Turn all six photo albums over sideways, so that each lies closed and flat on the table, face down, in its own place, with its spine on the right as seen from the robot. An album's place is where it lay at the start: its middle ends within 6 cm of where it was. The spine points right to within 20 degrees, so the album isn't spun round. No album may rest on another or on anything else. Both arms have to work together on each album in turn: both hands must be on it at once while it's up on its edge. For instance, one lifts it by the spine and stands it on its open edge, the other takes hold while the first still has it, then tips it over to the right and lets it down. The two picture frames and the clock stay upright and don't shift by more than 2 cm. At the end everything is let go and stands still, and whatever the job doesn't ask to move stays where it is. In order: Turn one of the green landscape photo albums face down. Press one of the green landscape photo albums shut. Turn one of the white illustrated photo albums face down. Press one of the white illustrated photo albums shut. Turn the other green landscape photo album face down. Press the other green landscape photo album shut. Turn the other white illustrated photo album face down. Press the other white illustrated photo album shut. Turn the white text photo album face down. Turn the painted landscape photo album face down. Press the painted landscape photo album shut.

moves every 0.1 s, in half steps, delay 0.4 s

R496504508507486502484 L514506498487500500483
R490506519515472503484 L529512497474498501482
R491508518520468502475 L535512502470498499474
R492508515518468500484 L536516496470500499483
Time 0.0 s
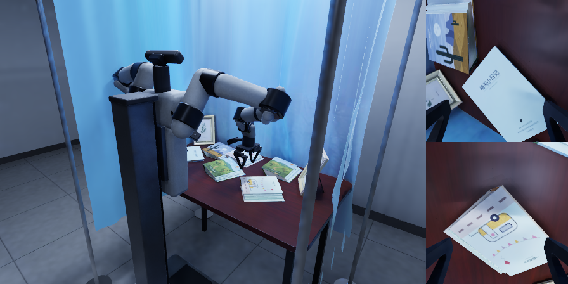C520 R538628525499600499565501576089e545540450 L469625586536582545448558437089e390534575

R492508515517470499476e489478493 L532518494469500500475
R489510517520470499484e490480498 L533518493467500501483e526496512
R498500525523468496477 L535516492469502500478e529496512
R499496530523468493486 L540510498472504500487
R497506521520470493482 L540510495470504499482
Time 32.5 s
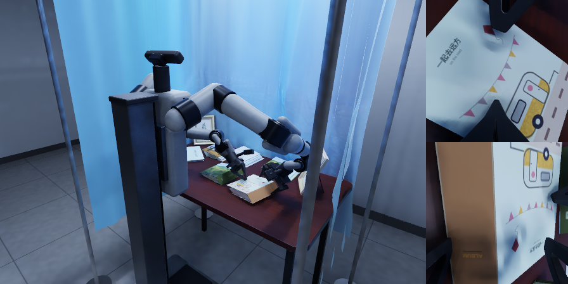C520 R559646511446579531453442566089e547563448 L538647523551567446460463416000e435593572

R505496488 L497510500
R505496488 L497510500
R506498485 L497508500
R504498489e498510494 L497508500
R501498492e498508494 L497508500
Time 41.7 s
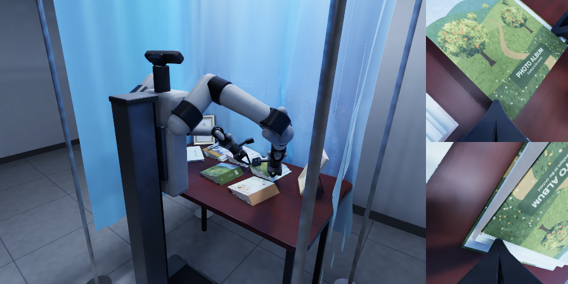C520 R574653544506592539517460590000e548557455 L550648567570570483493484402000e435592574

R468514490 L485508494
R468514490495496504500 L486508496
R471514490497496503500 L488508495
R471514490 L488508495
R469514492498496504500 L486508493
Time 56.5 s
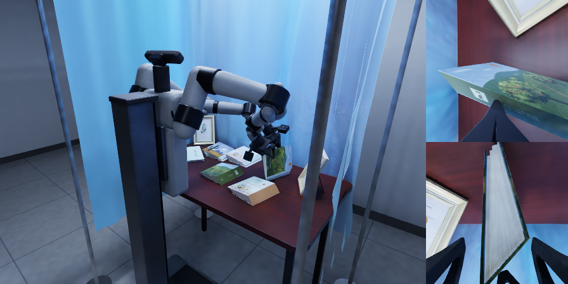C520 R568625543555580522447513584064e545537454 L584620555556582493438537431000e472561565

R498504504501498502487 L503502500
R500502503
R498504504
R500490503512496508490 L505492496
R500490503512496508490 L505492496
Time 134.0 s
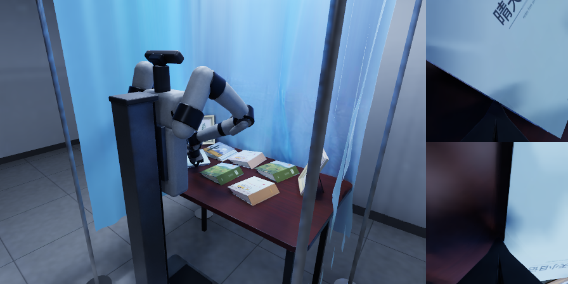C520 R476655579506591541464464586000e530566511 L461651611492589456460456419000e424542585

R497498503 L507500489
R498498504 L508502485
R497498505 L510504478
R497498505 L512502480
R497496505 L512500477
R496496508 L512500474
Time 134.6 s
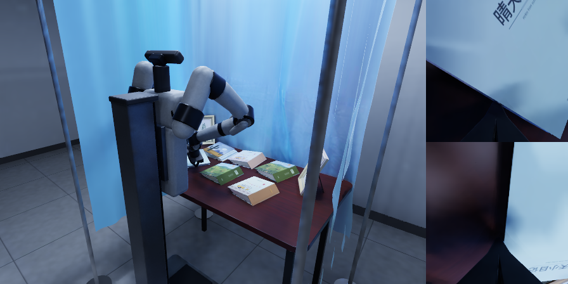C520 R476655579506591541464464586000e530566511 L461651611492589456460456419000e424541585

R496496508 L512500471
R495496507 L512496471493502498500
R496494508504500502500 L512494471492504499500
R496494508 L512494471492504499500
R496494508 L512496471492504499500
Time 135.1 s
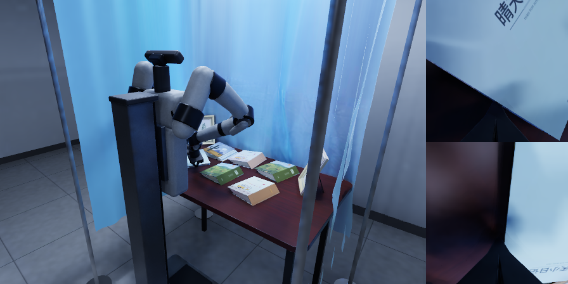C520 R476655578506591540464465586000e530566511 L461651611491590457461458418000e423541584

R496494508 L512500471492502499500
R496494508 L511502473492502499500
R496494508 L512502474492502499500
R496494508 L511502473492504499500
R496494508 L511502473492504499500
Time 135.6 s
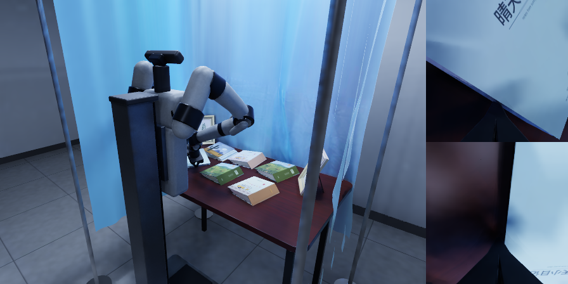C520 R476656578506592540464465587000e530566511 L462649610491590458461458418000e423539584

R496494508 L511502473492504499500
R496494508 L511502473492504499500
R496492508507498502500 L514490467490504501500
R498490507508498504500 L516476463490506503500
R500490506511500504500 L518470459488506505500
R501490507511500504500 L517474462488506505500
R498490510510498502500 L516480463490506503500
R498490510508498501500 L514488467490504501500
R498490510511498501500 L514492467490504501500
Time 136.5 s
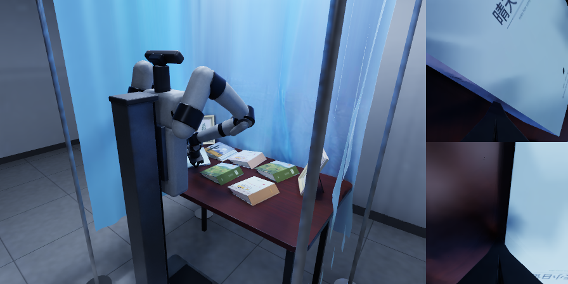C520 R476656578505591541465464586000e530566511 L462646609489590457461456419000e423537584

R498488510511498501500 L513494466490504501500
R498488510510500502500 L514492464490504501500
R498490510510500502500 L514494464490504501500
R498490510510500502500 L513494466490504501500
R498488510508498501500 L513496466490504503500
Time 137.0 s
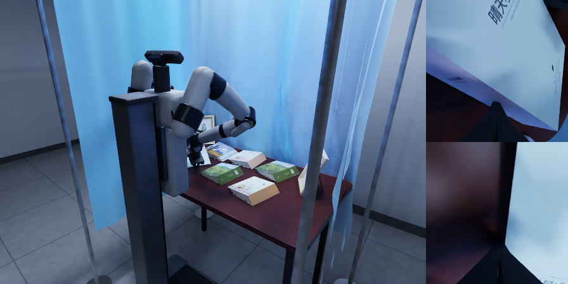C520 R476656577504590544465460585000e531567509 L463641607486589456461454420000e424534583

R498488510508498501500 L513496466490504503500
R498490510508498501500 L513500468492506499500
R498490510508500501500 L511502470492504499500
R498488510507500499500 L511504470492504499500
R498490510506498500500 L510506471492504499500
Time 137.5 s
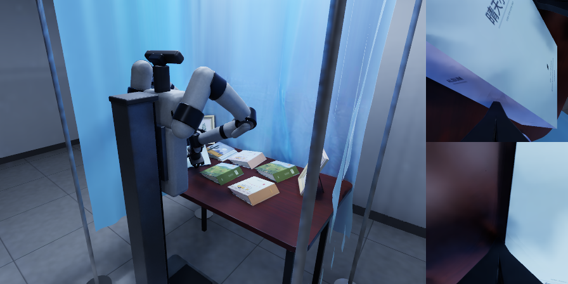C520 R476656577503589546466458584000e532567508 L464639606484588455462453421000e424533582

R498490510 L510506471492504499500
R498490510 L510506471492504499500
R498490510 L510506471492504499500
R498490510 L510506471492504499500
R496490508510500502500 L511490460490504501500
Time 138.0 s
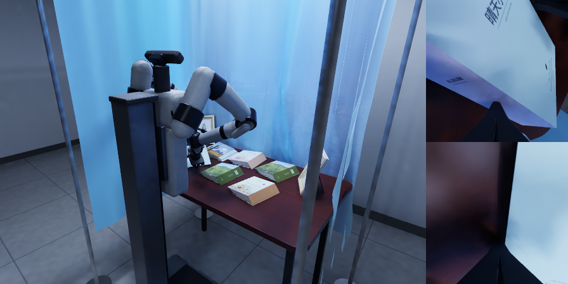C520 R476656577503589546466457584000e532568507 L464638606484588455462452421000e424532582

R498490507514500504500 L513472447490506503500
R499490508519498504500 L518466440487506503500
R498490510521498506500 L518474443485506504500
R498490510518500506500 L511486448487504506500
R498490510513500502500 L509496458490504503500
R498490510513500502500 L511498460490506503500
R498490510513498502500 L509498458490506503500
R496490508513498502500 L509500458490506503500
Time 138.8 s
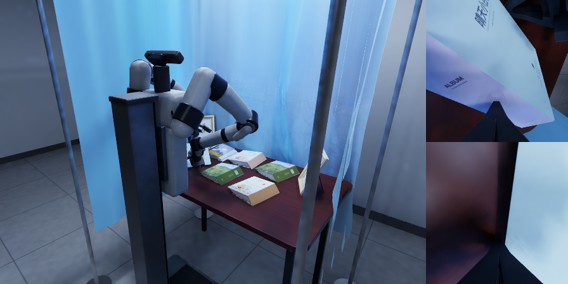C520 R477656577499584554467449579000e533570505 L466631601480586454462450422000e424527581

R498490510511500501500 L508502459490504503500
R498490510510500502500 L506504461490504503500
R496490508510498502500 L508502459491504502500
R499490508510500502500 L506504461491504502500
R498490510510500502500 L507504462491504502500
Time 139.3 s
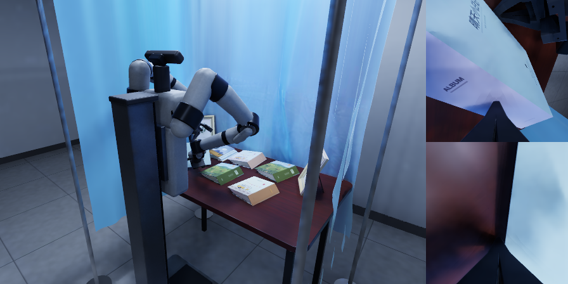C520 R477656577498581558469444577000e534572503 L467628598478585453462448424000e425526580

R498490510508498501500 L504508468491504502500
R499490508507498499500 L503510469491504502500
R498490510506498500500 L501512470491504502500
R498490510506498500500 L501512470491504502500
R498490510 L502512472491504502500
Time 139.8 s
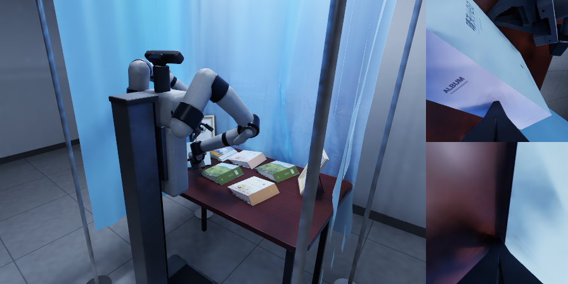C520 R477656577497579562470440574000e534573501 L468626596477585453462447424000e425524579

R498490510 L502512472491504502500
R498490510 L502512472491504502500
R498490510 L501512473491504502500
R498490510 L501514473491504502500
R498490507513500502500 L506504458490504503500
R498490507518500506500 L511496441490506506500
R498492507514498504500 L509498445491506505500
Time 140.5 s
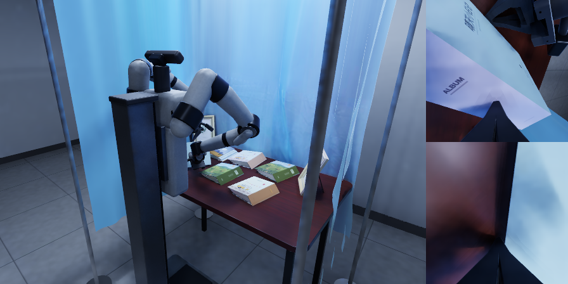C520 R477656577497578562470440574000e534573501 L468626595477585452462447424000e426524579

R500492506513498502500 L509502448490506503500
R500492503514498504500 L504506452491504505500
R501490502514498504500 L504504452491504505500
R501492502510500502500 L502508459493504504500
R500494500506500500500 L497510466493504504500
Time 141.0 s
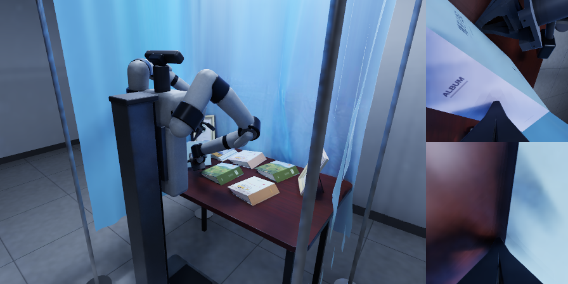C520 R477656576495574567472435570000e535575499 L470623591475584451462445426000e427522578

R500492500 L497512471495504504500
R500492500 L498512473495504504500
R500492500 L496512477497502505500
R503498497 L500502494
R503498495 L500500497
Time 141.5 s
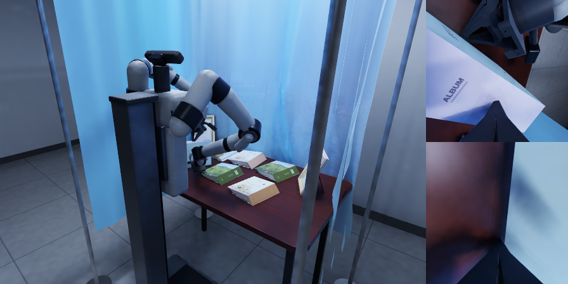C520 R477656576493570571473430567000e535577497 L472621584473581449462442428000e427521578

R503498495 L500500494501502502500
R503498495
R503498497
R503498497 L498502504
R503498497 L497502505
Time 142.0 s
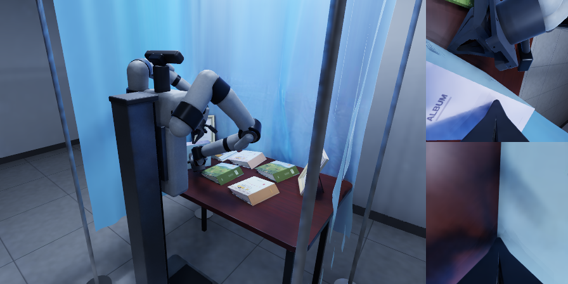C520 R476655576492569572473429565000e535577497 L472622579470579446462439431000e429522578

R503498497 L497502505
R503498497 L497502505
R503498497 L497502505
R504500499 L498502504
R504500499 L498500504
R504500499 L500500506
R504502499 L498502504
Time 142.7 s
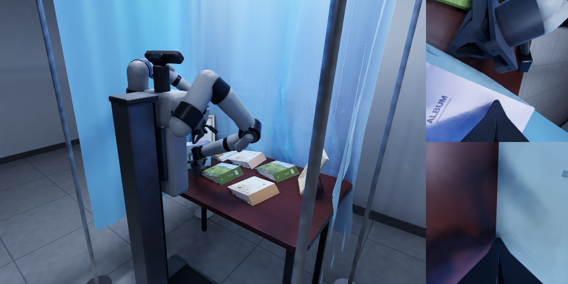C520 R476655576492569572473429565000e535577497 L472622578469579446462438431000e429522578

R503502497
R503502497
R504500499 L498500504
R504500499 L498500504
R504500499
R504500499
R504502499
R503502497
R503502497
R504502499
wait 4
L503504500
L504506502
L504508502
L506508500
L506508498
L507506496
L505506496
L505506496
L505506496
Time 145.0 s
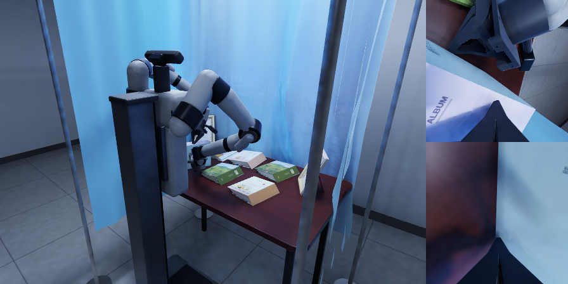C520 R476654576492569572473429565000e535576497 L472623579469579447463439430000e429522578

L505506496
L505506496
L505506496
R507466468492498494500 L505506496
R512432437483498489500 L505506496
R508408441473500484514 L505506496
R506406458471502478511 L505506496
R483408480471500478529 L505506496
R461416494469500479520 L505506496
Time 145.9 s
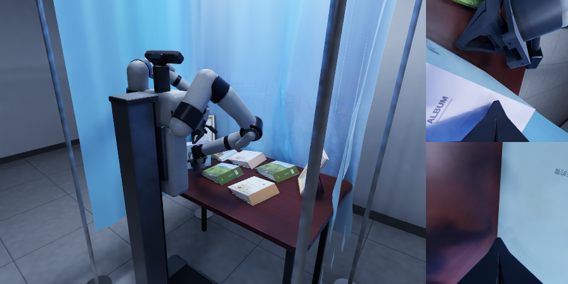C520 R476650571493571570471432567000e536572497 L472623579469579447463439430000e429522578

R453416503469500479531 L505506496
R450414503469500479522 L505506496
R453424503468502477530 L505506496
R453430506468502477520 L505506496
R463464518476500484520 L505506496
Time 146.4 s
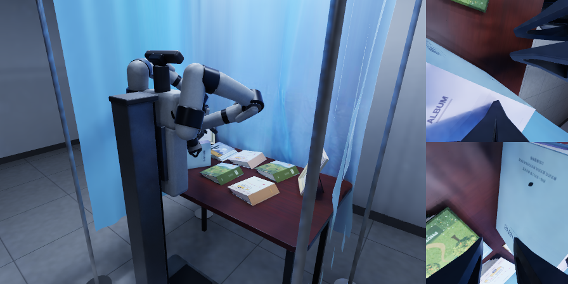C520 R474629564509588547463459583034e535548506 L472623579469579447463439430000e429522578

R476496528487500490511 L505506496
R483514517486500493506 L505506496
R482508513489500496500 L505506496
R479504512492500496500 L505506496
R485504507493500498500 L505506496
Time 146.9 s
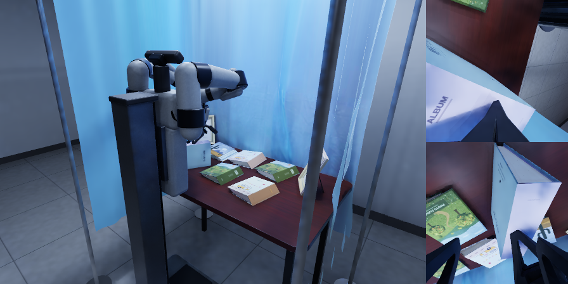C520 R464612568525593527461485591076e521532520 L472623579469579447463439430000e429522578

R487504506493500498500 L505506496
R488504505493500498500 L505506496
R487502503494500500500 L505506496
R486502502494498500500 L505506496
R488504502493500498500 L505506496
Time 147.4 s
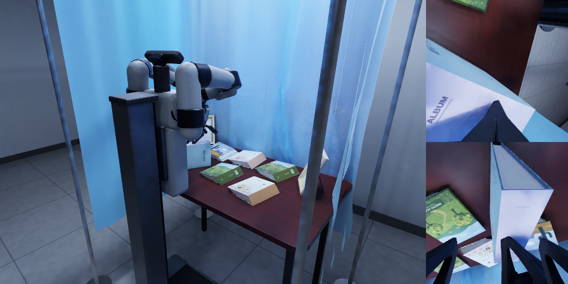C520 R462614572529593521461491592079e515533524 L472623579469579447463439430000e429522578

R490502501494500500500 L505506496
R490500498 L505506496
R493502495e493492501 L505506496
R493502495e493492501 L505506496
R494498500 L505506496
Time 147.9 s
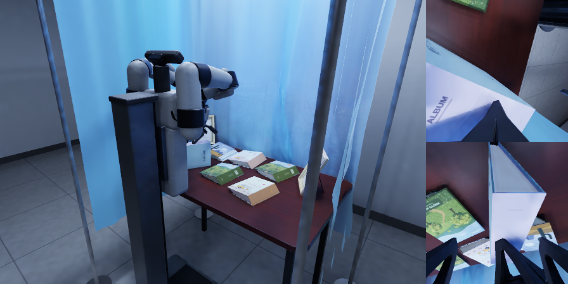C520 R461615574531593519462494592079e513533526 L472623579469579447463439430000e429522578

R494498500 L505506496
R494498500 L505506496
R494498500 L505506496
R494498500 L505506496
R494498500 L505506496
